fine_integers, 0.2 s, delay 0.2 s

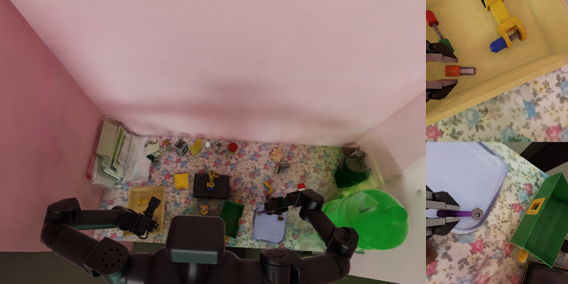R 283 -331 27, -16 43 -89, 94 35 0, 13. L 177 275 24, 9 -3 -100, -35 -94 -1, 28. Camera 65 -43 1399, 40 2 -92, 6 -100 1
28300,-33095,2747,-15524,-22433,-3779,1268,17651,27505,2364,30791,-5501,1406,2849

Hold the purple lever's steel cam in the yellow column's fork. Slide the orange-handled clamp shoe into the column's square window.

28300,-33093,2746,-15519,-22434,-3795,0,17591,27558,2331,30737,-5481,1332,0
